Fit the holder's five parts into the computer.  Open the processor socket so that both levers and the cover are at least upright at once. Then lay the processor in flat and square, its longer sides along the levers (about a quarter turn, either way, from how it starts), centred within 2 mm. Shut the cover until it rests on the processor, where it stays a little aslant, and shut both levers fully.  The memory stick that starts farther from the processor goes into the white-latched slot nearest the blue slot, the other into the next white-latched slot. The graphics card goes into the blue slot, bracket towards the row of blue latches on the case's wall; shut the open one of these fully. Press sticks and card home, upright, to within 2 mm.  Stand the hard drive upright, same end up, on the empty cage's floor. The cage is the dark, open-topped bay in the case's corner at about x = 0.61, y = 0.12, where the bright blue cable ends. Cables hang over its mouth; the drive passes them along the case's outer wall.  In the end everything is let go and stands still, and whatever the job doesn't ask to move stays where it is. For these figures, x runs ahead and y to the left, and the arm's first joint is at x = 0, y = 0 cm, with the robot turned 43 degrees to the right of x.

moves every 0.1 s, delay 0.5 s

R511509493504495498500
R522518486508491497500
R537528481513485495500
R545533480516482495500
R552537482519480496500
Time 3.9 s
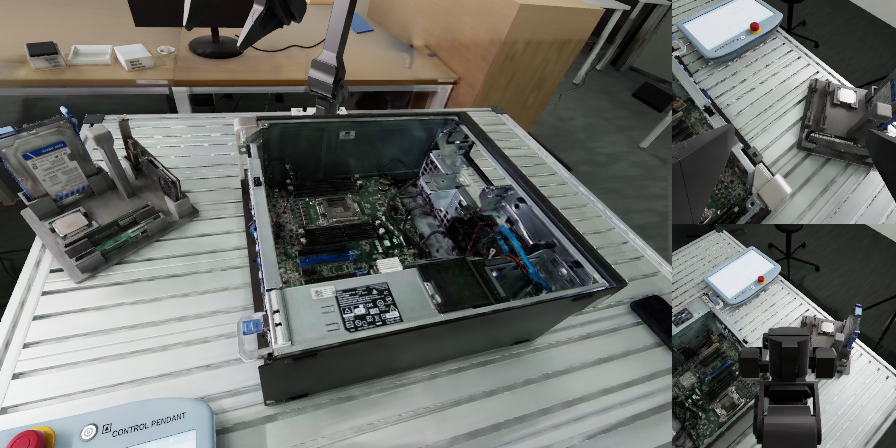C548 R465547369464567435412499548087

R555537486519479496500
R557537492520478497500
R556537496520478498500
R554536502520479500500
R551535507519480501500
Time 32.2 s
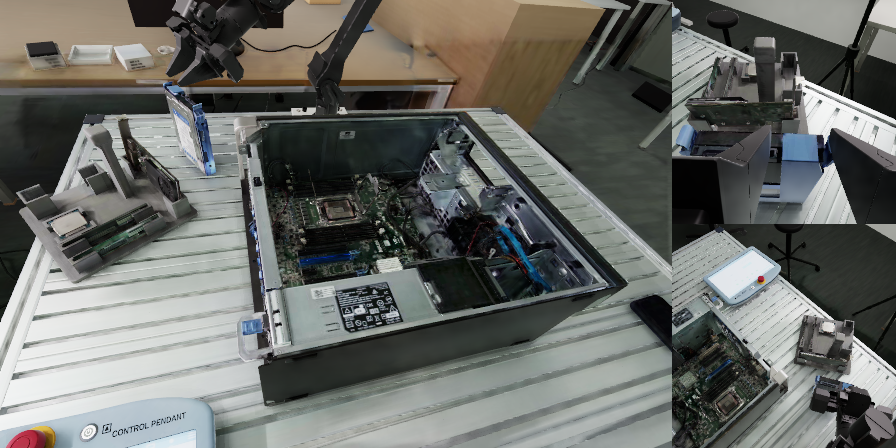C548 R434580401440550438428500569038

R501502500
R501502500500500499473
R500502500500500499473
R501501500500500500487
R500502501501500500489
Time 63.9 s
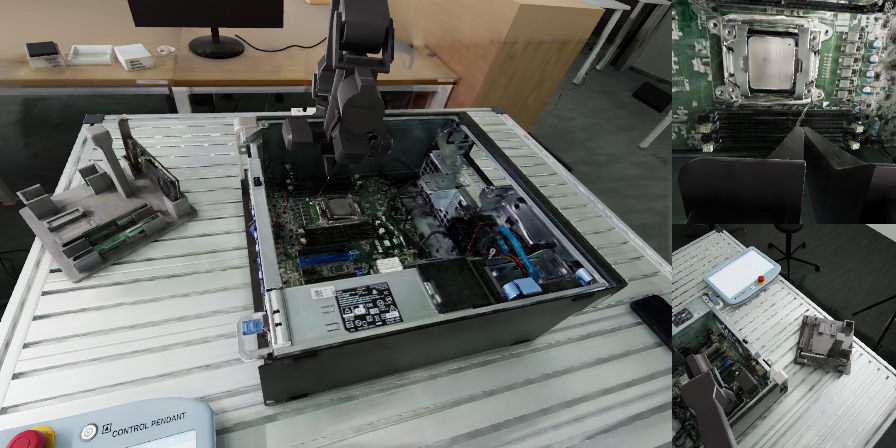C548 R511602372493600498404492474000

R504512501
R502510501
R501507501
R500504500
hold
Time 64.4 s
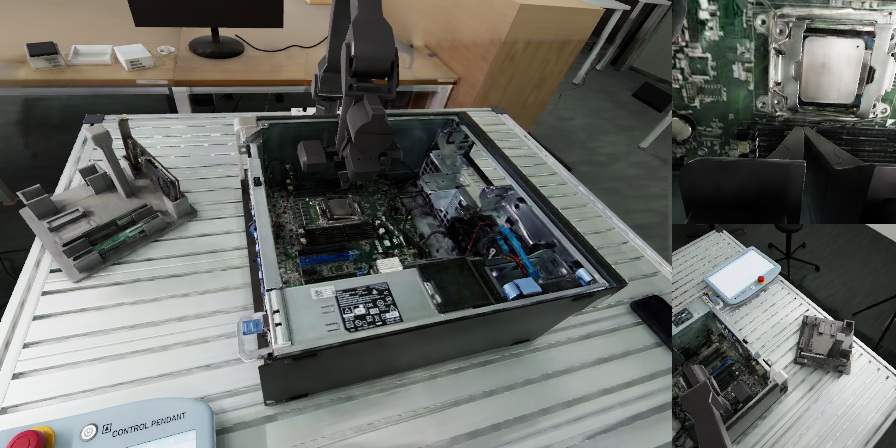C548 R519611374500600501403500474000

hold
hold
hold
hold
hold
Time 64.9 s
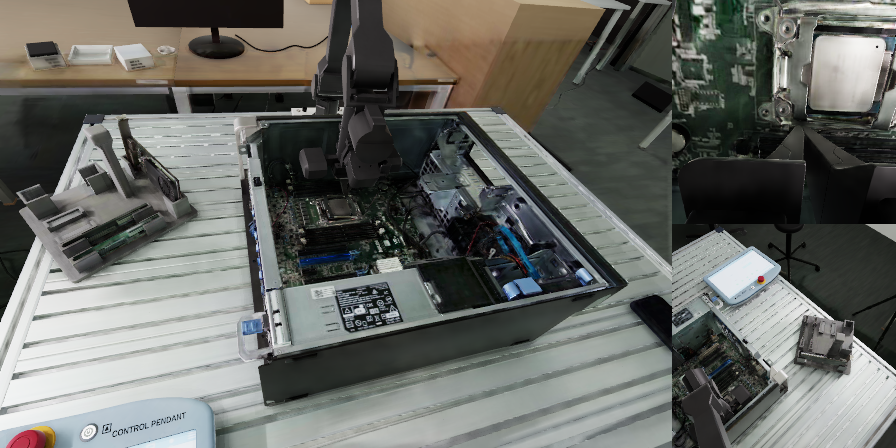C548 R520615375500600500403500474000

R503487500499500500500
R507474498
R519467494497500499500
R529468493496500499500
R534472487497500499500
R535475481498500499500
R525484475
R517491470
R506496475
R501499482
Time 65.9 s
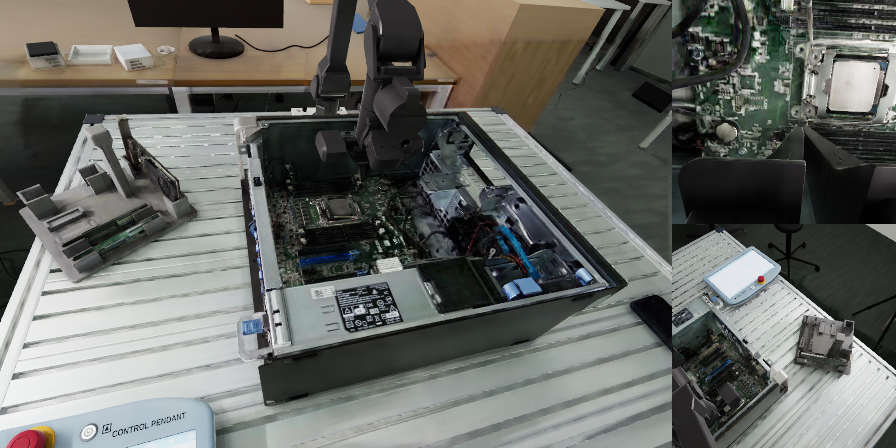C548 R529602372501600497403500474000

R494501491
R490501495
R480501495
R471501492
R466505491499500501500
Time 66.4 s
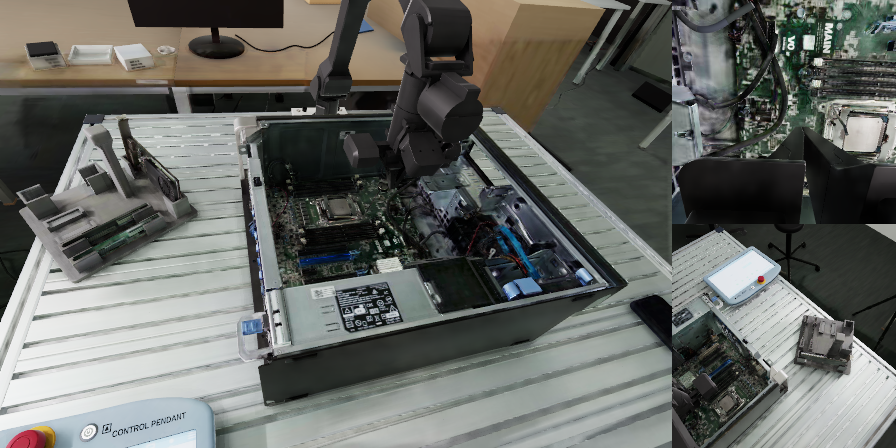C548 R538596360502600496403500474000

R466508491
R469514492499500505500
R472518493498500508500
R478521494498500510500
R482522495498501509500
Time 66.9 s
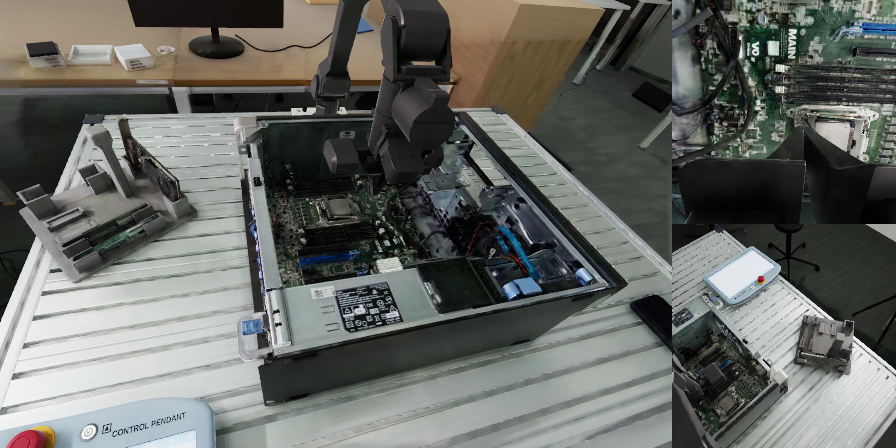C548 R528597356501600496403500475000

R487520497498501508500
R492518498498500506500
R494515498499500504500
R496513498
R497509499
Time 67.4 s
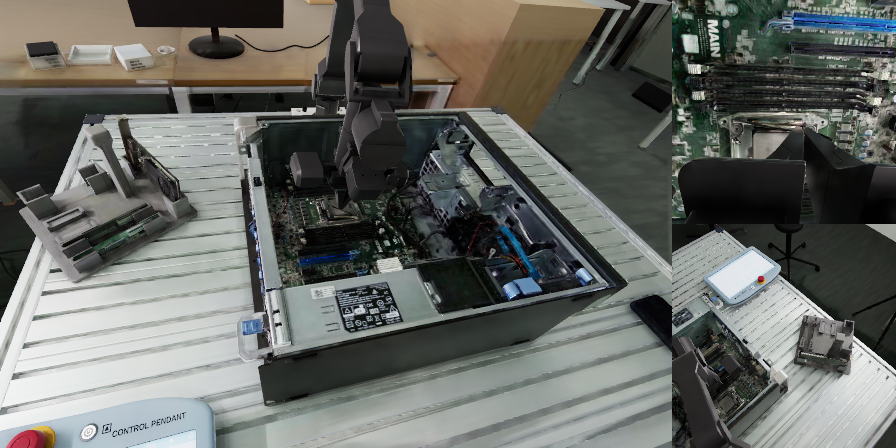C548 R515605353491599493404489475000

R498507500
R500503500
hold
hold
hold
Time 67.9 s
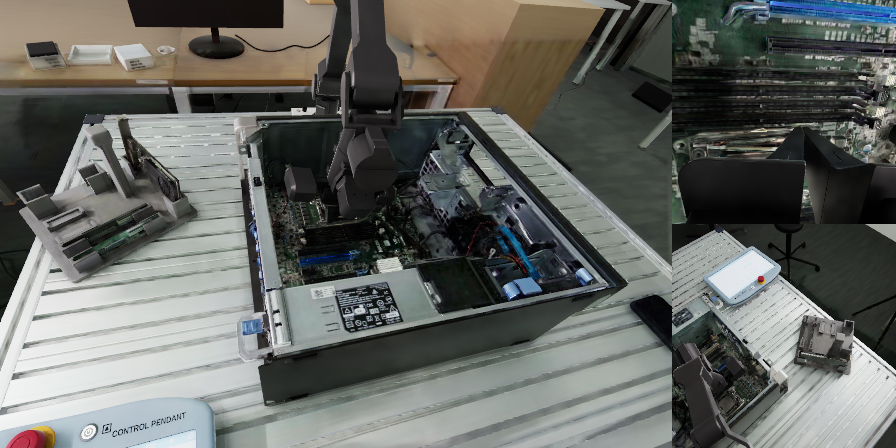C548 R511614352484598491405482475000

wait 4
R500499500
R500490500
R501482499500500499500
R499467494498498496540
R497457490495495495540
R488447482490491496540
R480444477486488497519
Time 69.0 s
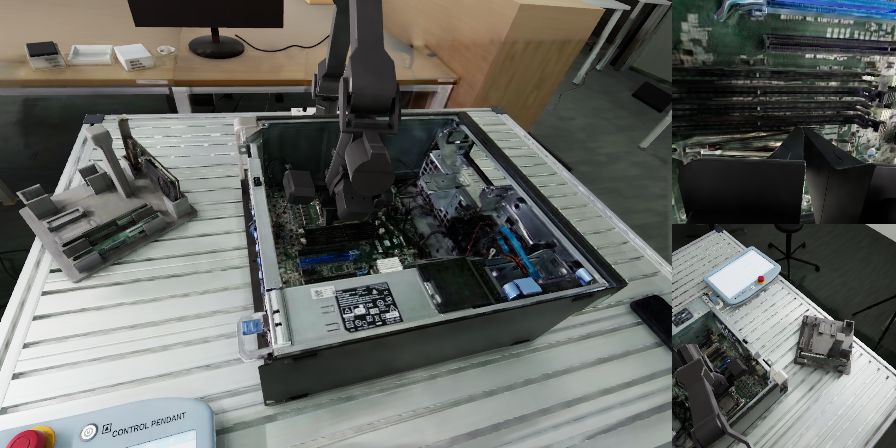C548 R511614352484598491405482475000

R470445477485487500500
R464447480485488504500
R454456489488489508500
R448463496491489510500
R441479507498490510500
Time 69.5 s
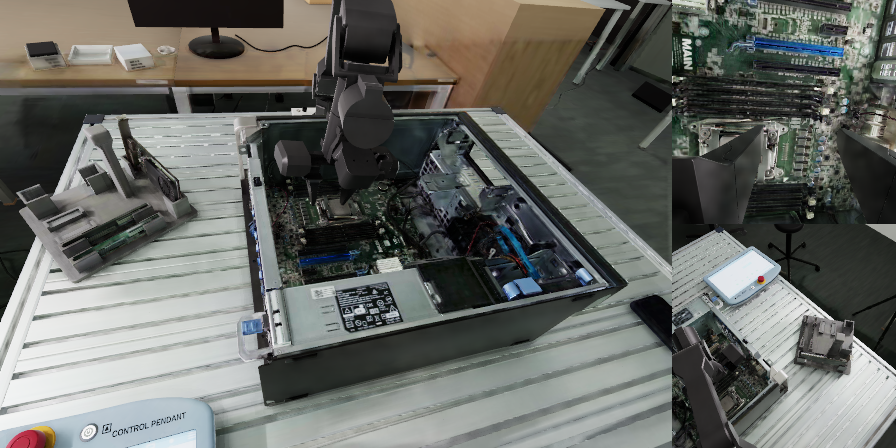C548 R508595346490598481406484469049

R438492514503490510500
R439506521508490508500
R440513524509490506500
R442518527509490504500
R443520529509490503500
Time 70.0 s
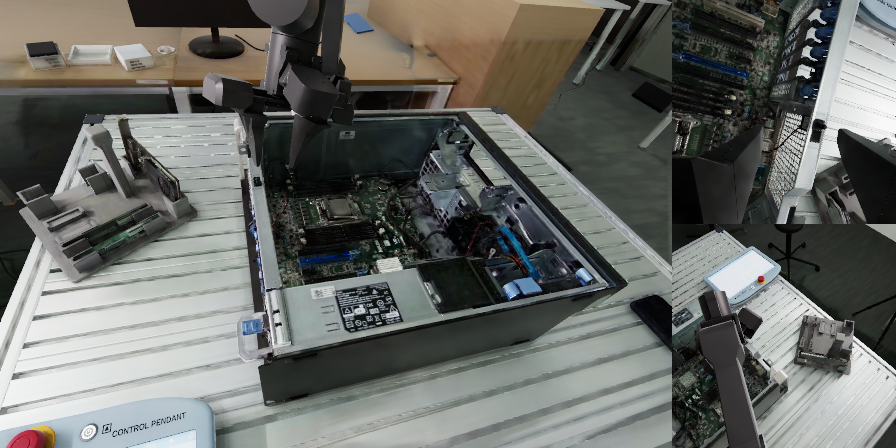C548 R486573340488591460417469455049

R449523529509490501500
R454526529509491500500
R467527521508493498500
R477528514507496497500
R489529506507498496500
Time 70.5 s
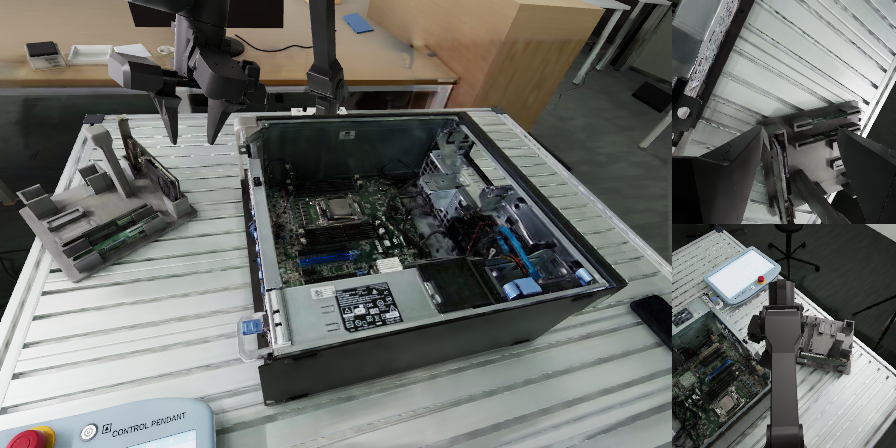C548 R456577351484593468429467437049

R494530502508500495500
R497518500505500497500
R499506500
hold
hold
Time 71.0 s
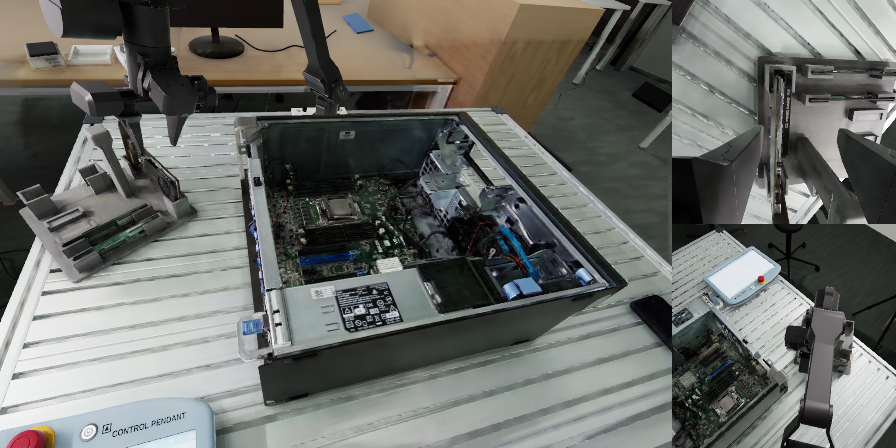C548 R438590362490597480437478426049

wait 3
R497512501503500500485
R495524501508500500485
R495529501507501499500
R496528500505501499500
R498520499
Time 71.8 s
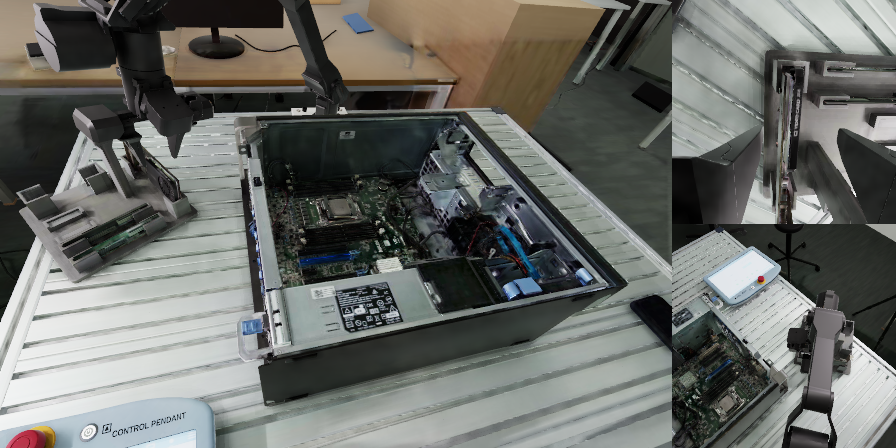C548 R437596363494599485436485424049

R498515500
R499508500500500500473
R500504500500500500473
R500501500500500500488
hold
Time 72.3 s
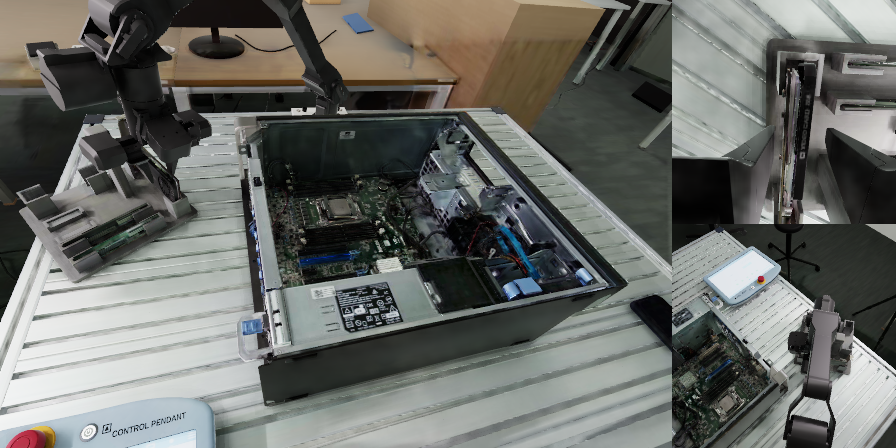C548 R435607363495600494436492424033

hold
hold
hold
hold
hold
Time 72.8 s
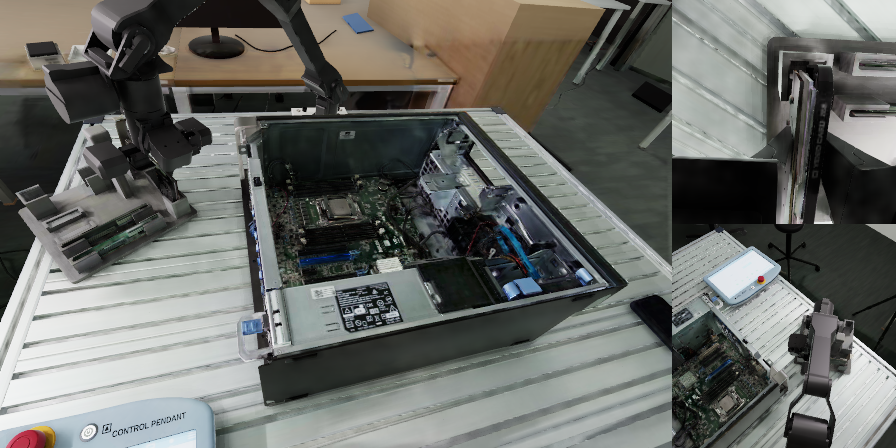C548 R435610363495600494435492424012

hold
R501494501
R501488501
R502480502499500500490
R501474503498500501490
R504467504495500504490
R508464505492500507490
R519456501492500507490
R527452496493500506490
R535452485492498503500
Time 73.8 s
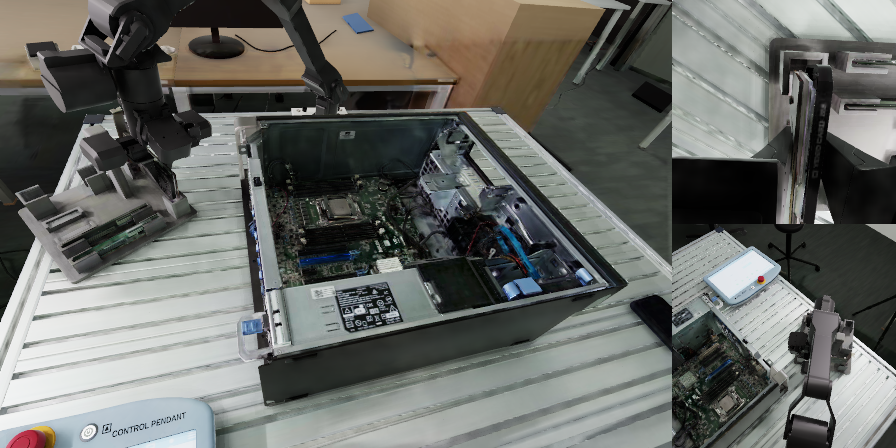C548 R435605363495600494436492424012

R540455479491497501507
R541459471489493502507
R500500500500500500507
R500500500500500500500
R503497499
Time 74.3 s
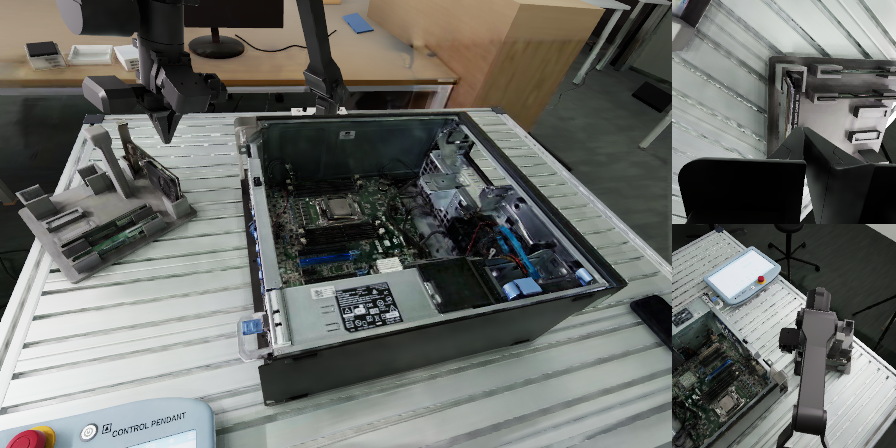C548 R443584363485597482438476425000

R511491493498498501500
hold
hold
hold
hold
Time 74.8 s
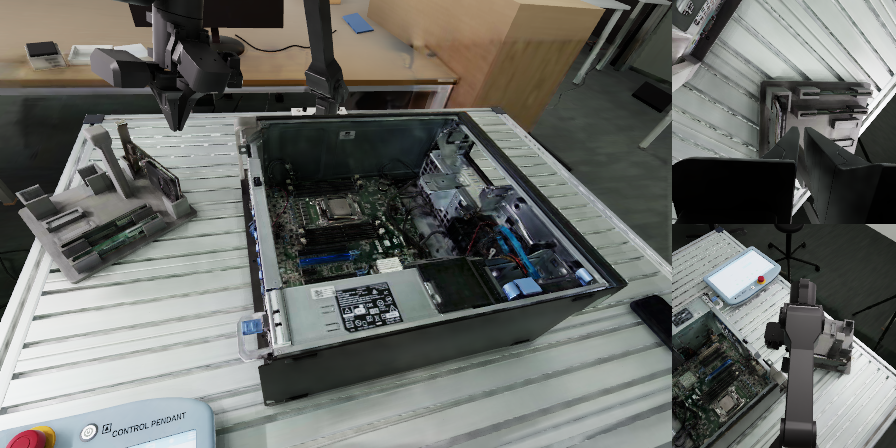C548 R452575357484595474441470425005

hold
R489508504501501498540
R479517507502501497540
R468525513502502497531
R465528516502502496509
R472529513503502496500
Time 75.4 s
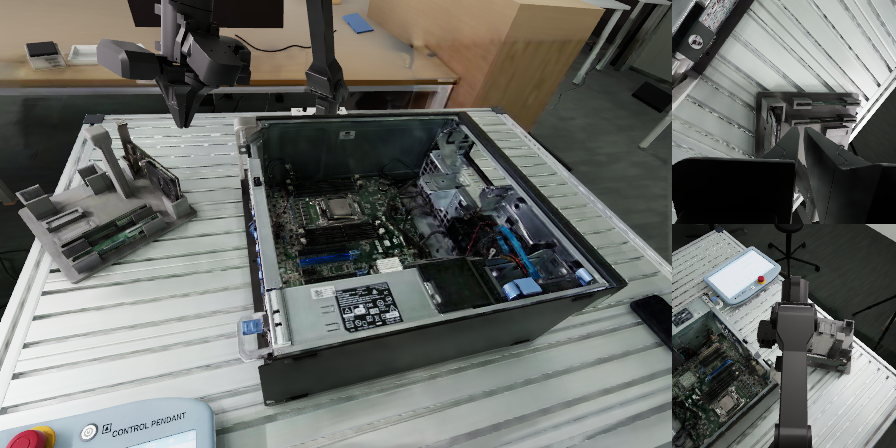C548 R453573356484595473442468425005

R480529509505501496500
R490529503506500496500
R494528501507500496500
R497516500504500497500
R499505499
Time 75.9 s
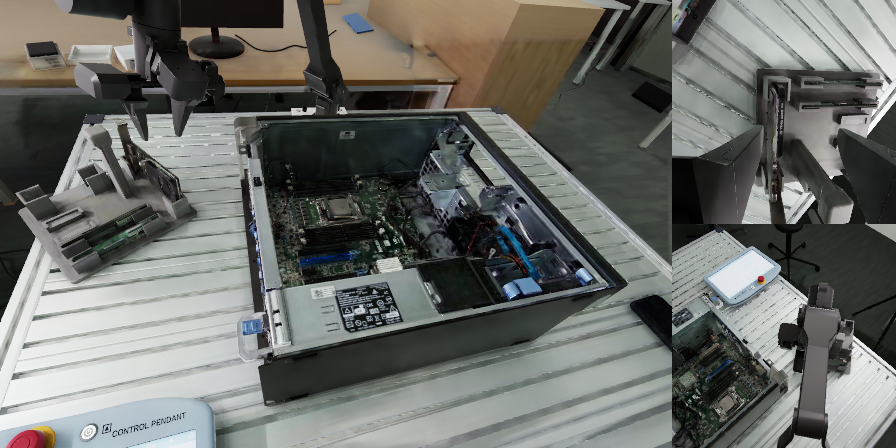C548 R441584361488596476438474426049

hold
hold
hold
hold
R498512501502500497485
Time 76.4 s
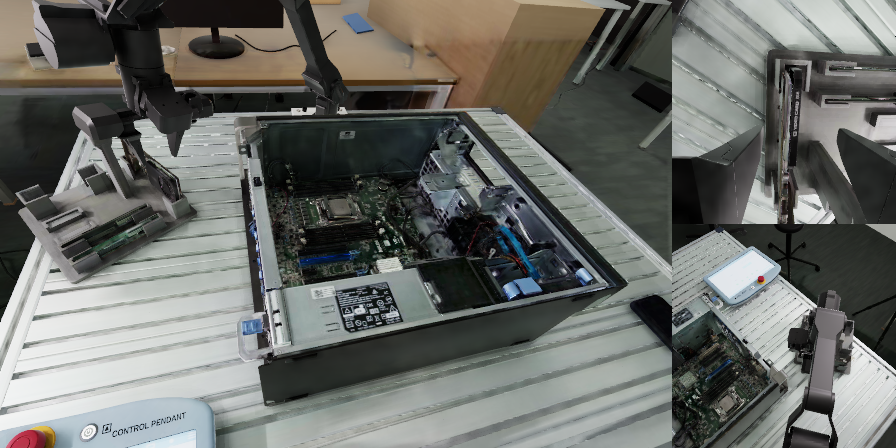C548 R437595363495599485436485424049

R496524500503500495485
R496531500503500495500
R497530500502500496500
R498522499
R499516499
R499508499500500500474
R500504500500500500474
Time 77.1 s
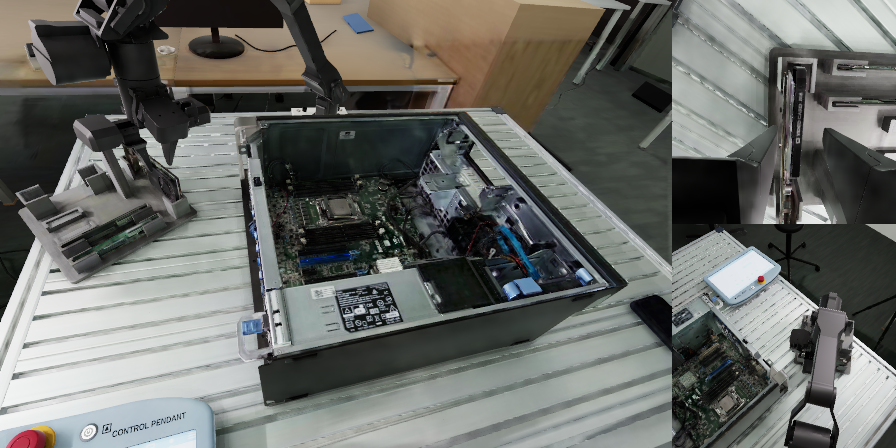C548 R436601363499599487435489424033

R500501501500500500487
R500501500500500500495
hold
hold
hold
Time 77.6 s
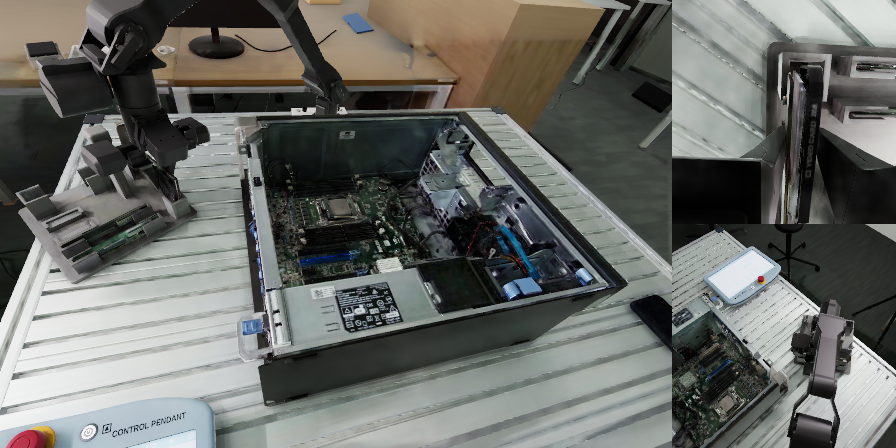C548 R435610363502599488435492424016

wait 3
R500494501
R500487501
R502480501500499501490
R502475502
R503470504497500503490
R504467505495500504490
R513462500492502505490
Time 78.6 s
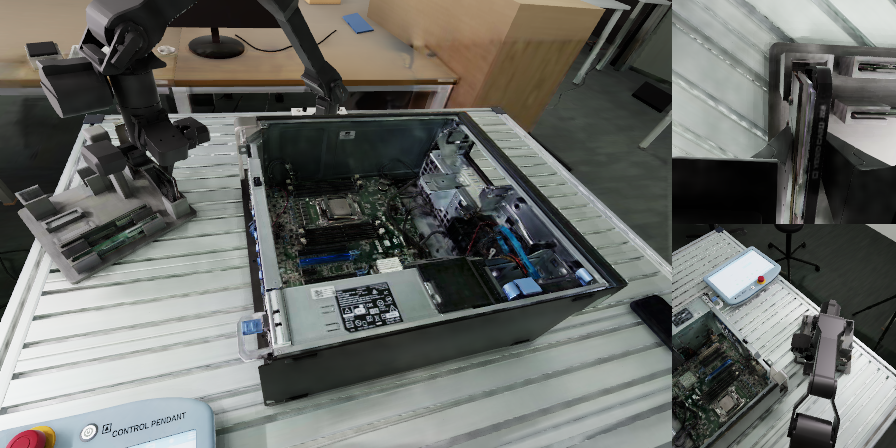C548 R435609363502599488435492424012

R521458494490504506490
R534457483490504504490
R540457475491503501490
R543458468490497501490
R541459466488493503490
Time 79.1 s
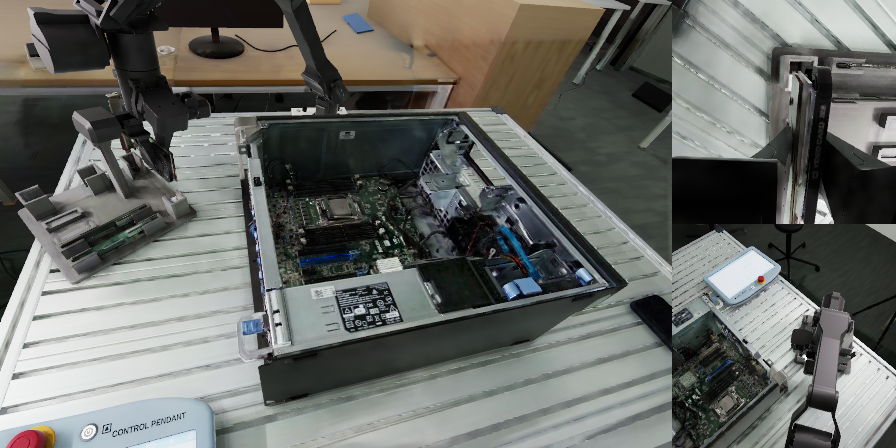C548 R437596364497599484436486424012

R542462465488487505490
R545462465488484505490
R550466467488481504490
R553470471490479504490
R558476475492477504490
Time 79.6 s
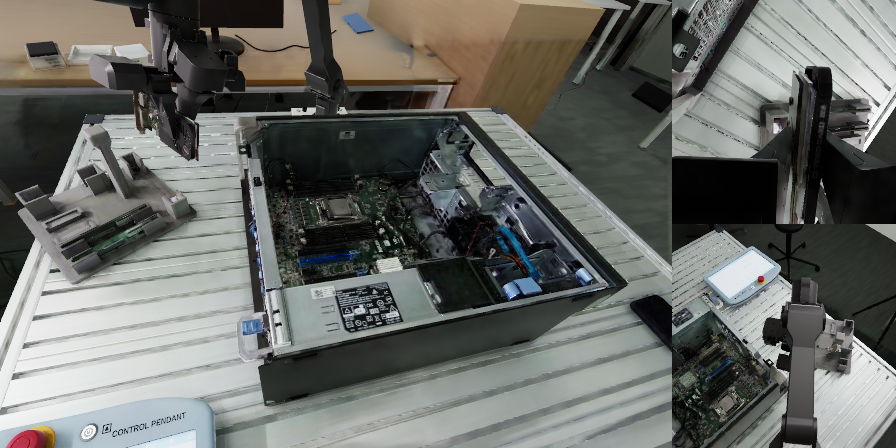C548 R454575353492594468436470429012

R562480479493476503490
R565487484495474502490
R565491487496474503490
R566500491498475503490
R566505495500476503490
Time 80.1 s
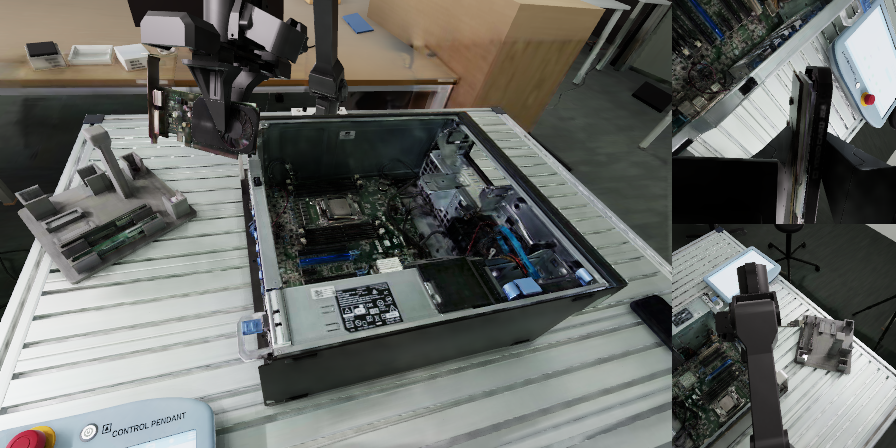C548 R478559337499586449462452421012

R559521500506480503490
R550534503511484504490
R529550506516491509490
R513559508518496513490
R499558509518500514490
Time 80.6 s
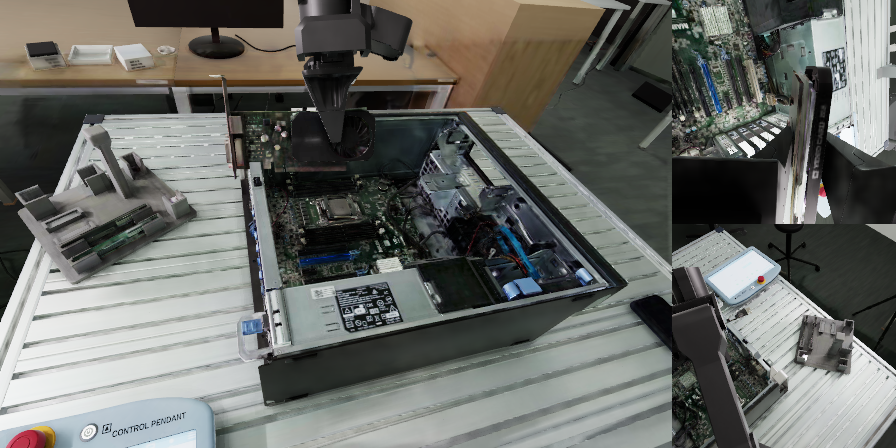C548 R511555329519583447502446416012

R491551509517502513490
R490541506514501510490
R491535503512500507490
R492530501511499505490
R493529500510499504490
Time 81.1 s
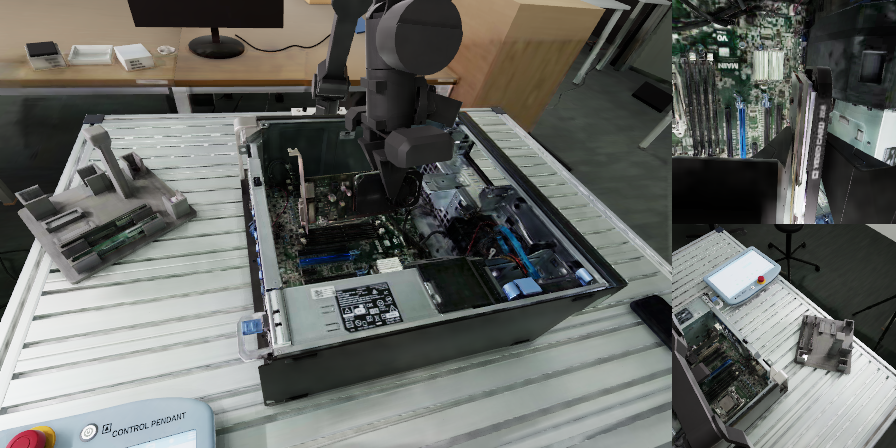C548 R528580332514596476525473407012

R496516499506499502490
R499504500
R500498500
hold
hold
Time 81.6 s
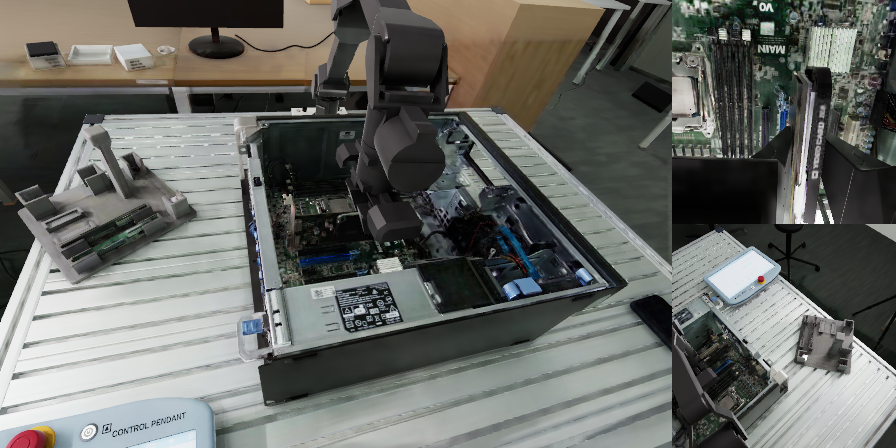C548 R524597334502600496527495404012

hold
R496504499502500501490
R493509497504500501490
R489510498503499501490
R486507499
R490507499
R495507499
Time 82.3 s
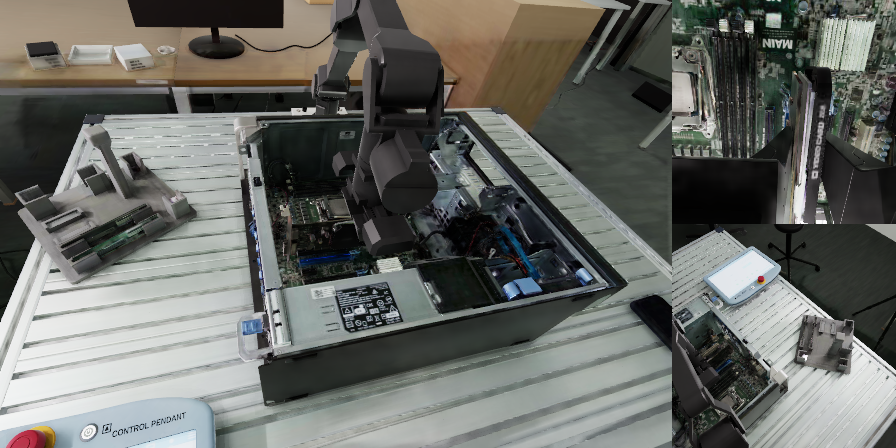C548 R523600334501600499528499404012

R498506500
R499505500
R499502499
R500501498
R500501498500501500490
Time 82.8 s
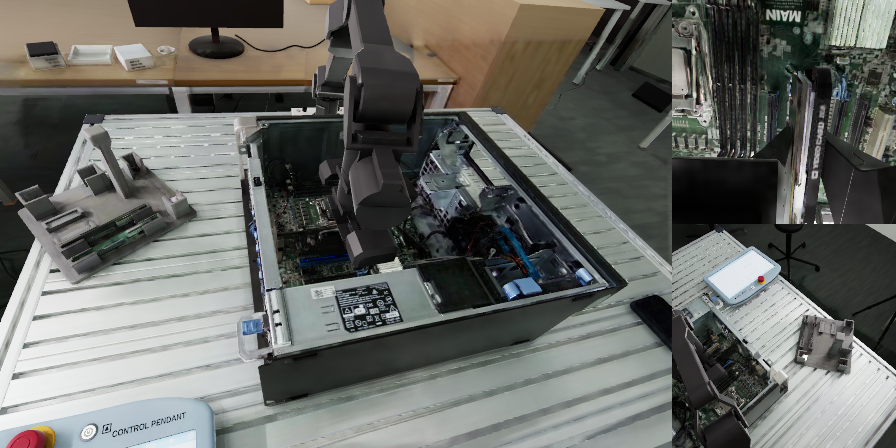C548 R518604333500600503528503404012

R501502498500502500490
R500502498
R500502499
R500501500500501498490
R499500501500501497490
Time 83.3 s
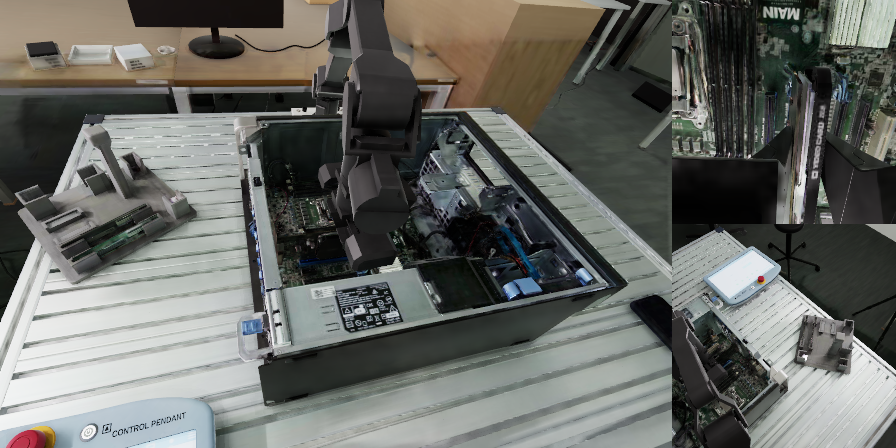C548 R518606333500600502529502404012

R498501500500502497490
R499502500500502497490
R500503500500500498490
R500504501
R500504501499499499490
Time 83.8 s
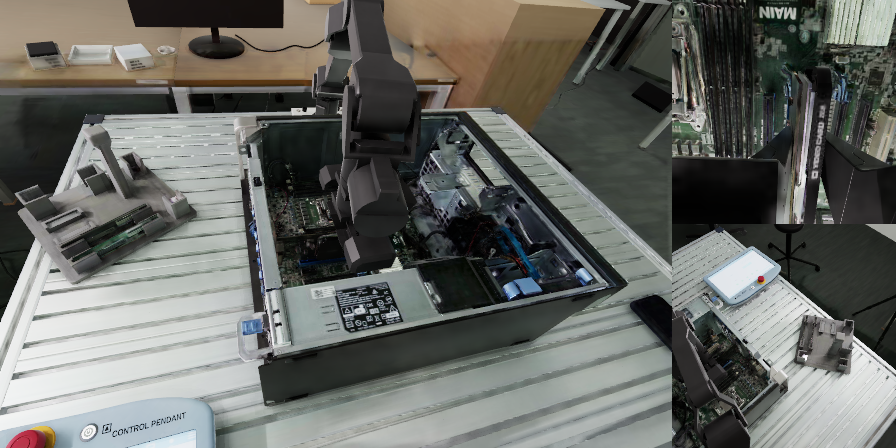C548 R518606333502600502526502403012

R499504501
R500502500
R500503501
R500502500
R499502500
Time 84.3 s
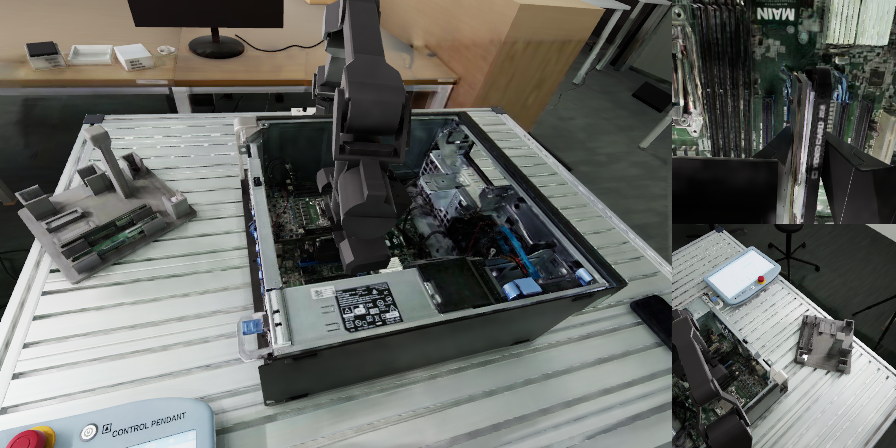C548 R518607333505600502525501403012

hold
R500502500
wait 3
R500502500
R500502500500500500525
R500501500500500501525
R500501500500500501521
R500497500
R500490501
R501483500
R500472500498501499500
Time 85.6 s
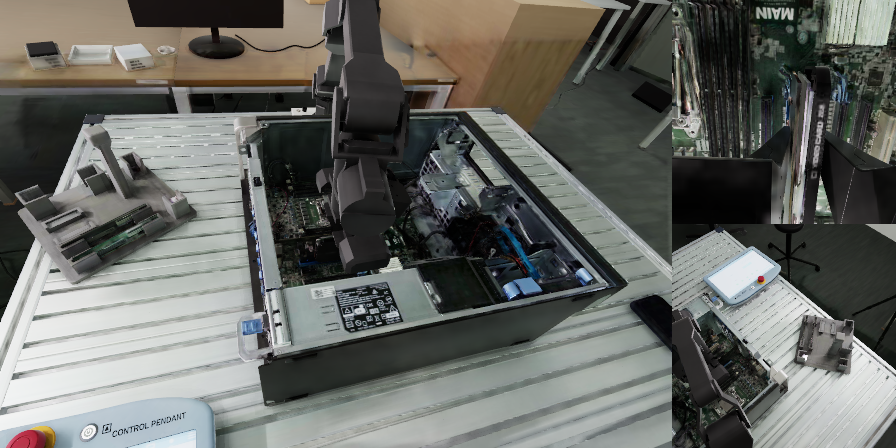C548 R518608333505600501526500403025

R498464500496503499500
R492462496493514496510
R487464493491523494510
R482472491491529492500
R481476490491530491500
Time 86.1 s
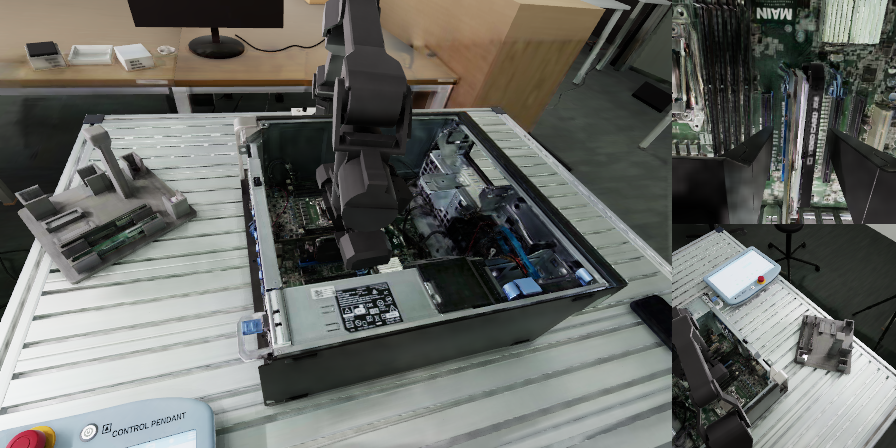C548 R517604333505600501526500403036

R480479490491531489500
R479481491491532488500
R478481493492531487500
R478481494492531487500
R478482495493530486500
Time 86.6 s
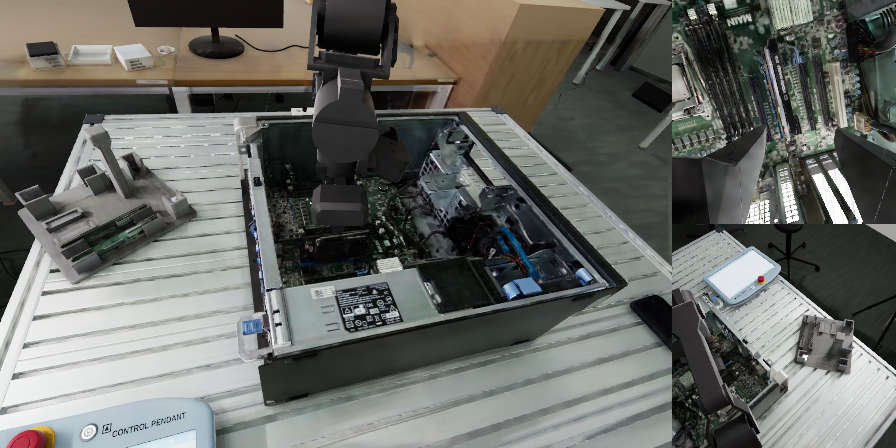C548 R512587330511598486493486401045

R477483496493530486500
R476485499494530484500
R475487500495530483500
R477493500498527484500
R479498500500524485500
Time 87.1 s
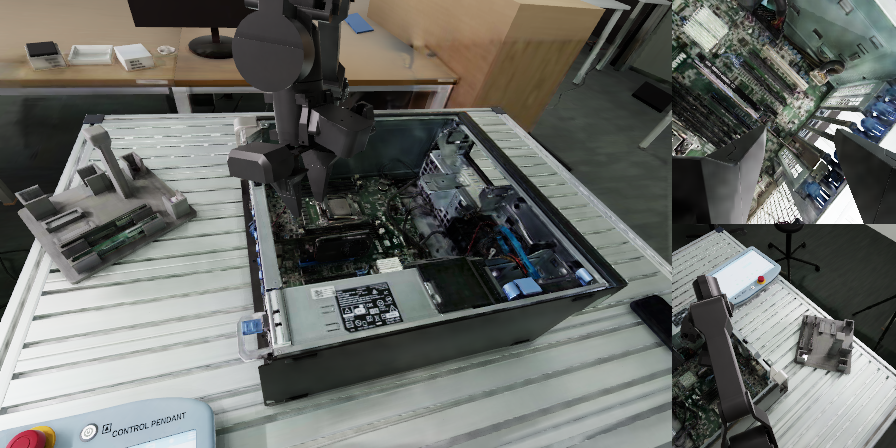C548 R501578326517592464439481423045

R488509498504515489500
R496519496507506492500
R500514497505501497500
R501505499
hold
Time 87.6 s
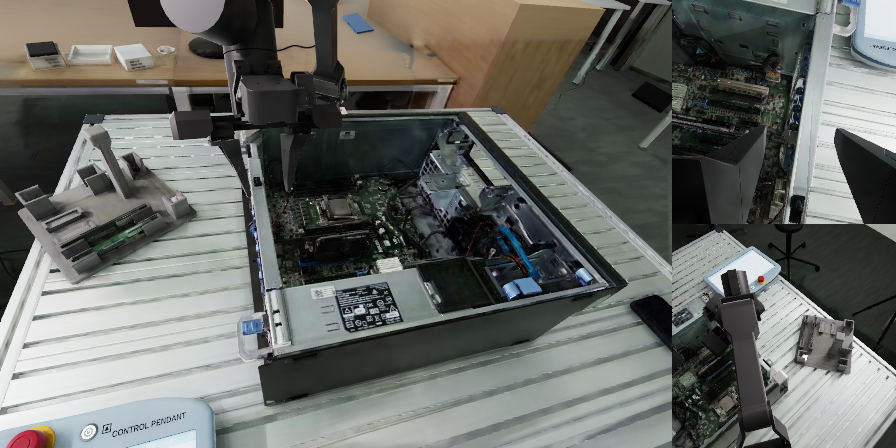C548 R489573325517585449406498465045

hold
hold
R501508500505500499500
R501517500510499497500
R502518501510499498500
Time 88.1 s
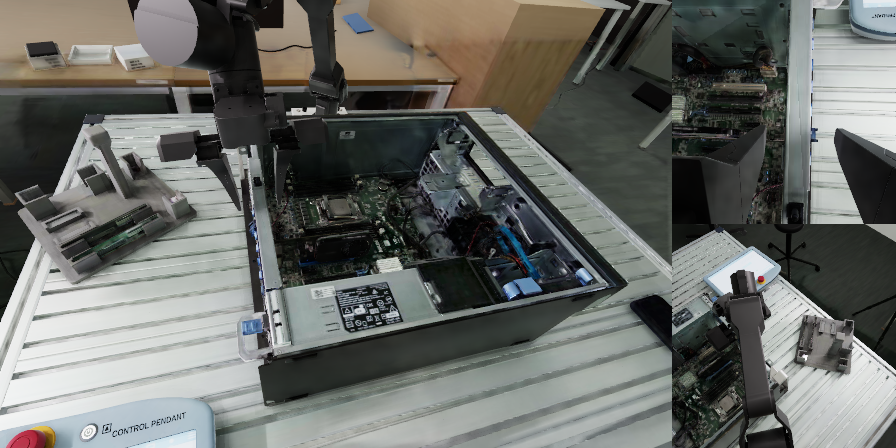C548 R486578324520586453404509474045

R503514501507499500500
R503511500505500501500
R504510500504500501500
R504507501
R504506501
R503504501
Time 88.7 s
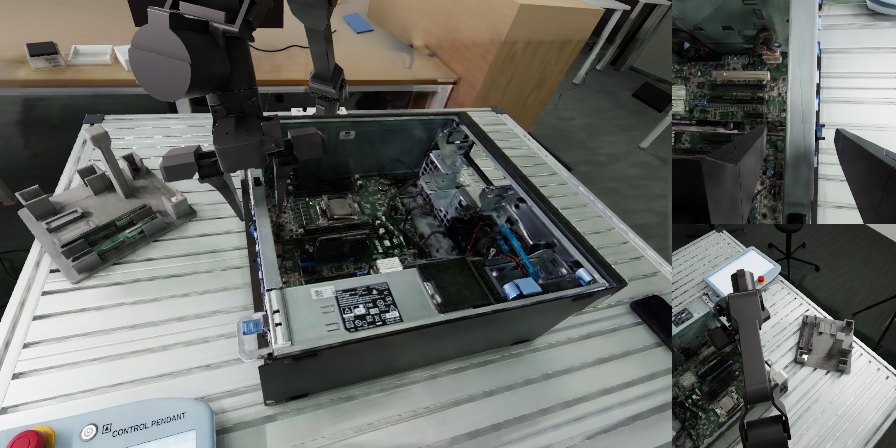C548 R487583324522590463404514475045

R504503501
R504502501
R505502501
R503501500
hold
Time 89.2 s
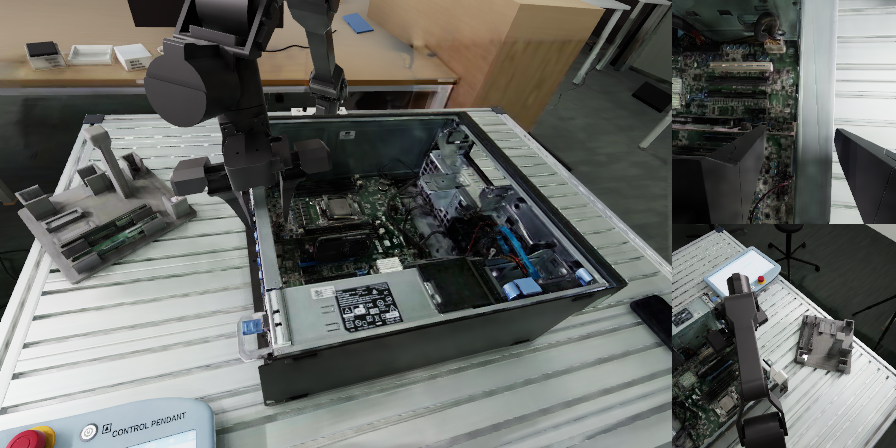C548 R489587325522592467404514475045

hold
hold
hold
hold
hold
